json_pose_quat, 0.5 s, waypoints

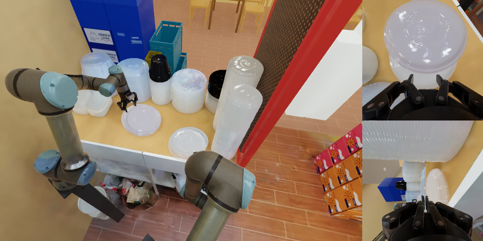R 520 -182 77, 53 84 -13, -8 -11 -99, 5. L 536 379 50, -1 -14 -99, -100 9 0, 70. Camera 84 -403 1011, 49 37 -79, 62 -78 2
{"right": {"position": [0.520, -0.182, 0.077], "rotation": [0.634, -0.722, 0.212, -0.178], "gripper": 0.005}, "left": {"position": [0.536, 0.379, 0.050], "rotation": [0.051, 0.674, -0.735, 0.049], "gripper": 0.070}}

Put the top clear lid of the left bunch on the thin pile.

{"right": {"position": [0.521, -0.181, 0.062], "rotation": [0.623, -0.732, 0.211, -0.179], "gripper": 0.020}, "left": {"position": [0.536, 0.378, 0.050]}}
